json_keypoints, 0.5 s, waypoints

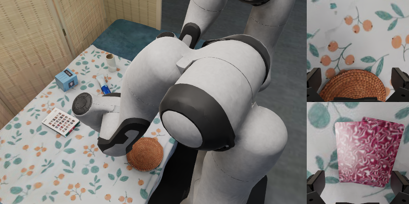R 337 -229 37, 1 3 -100, -48 -88 -3, 79. L 391 102 103, -6 -32 -94, -23 -92 33, 85. Camera 69 491 926, 25 -56 -79, -92 -40 0
{"right": {"points": [336.6, -232.5, 156.8, 361.0, -185.7, 38.2, 313.8, -272.9, 35.5]}, "left": {"points": [398.9, 140.9, 215.8, 379.2, 53.9, 119.9, 403.5, 150.0, 85.2]}}

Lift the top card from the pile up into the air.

{"right": {"points": [341.2, -228.4, 137.3, 363.9, -184.7, 17.2, 318.8, -272.7, 17.4]}, "left": {"points": [399.8, 139.5, 215.9, 380.5, 52.8, 119.6, 403.5, 149.3, 85.3]}}
